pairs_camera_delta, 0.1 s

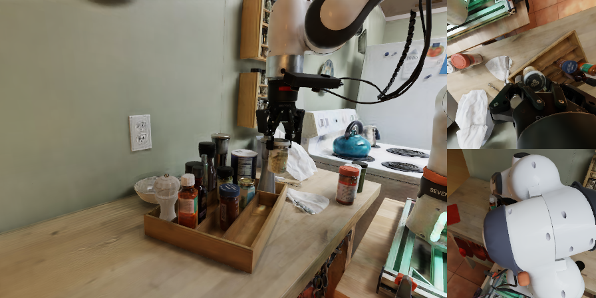R 147 -9 589, -1 98 21, -89 9 -45, 56. Camera 327, 3 -97 -24

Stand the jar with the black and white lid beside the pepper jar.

position x=+60 y=-16 z=-6 rotation rx=-1.4 ry=+3.0 rz=+1.1 grip=-40
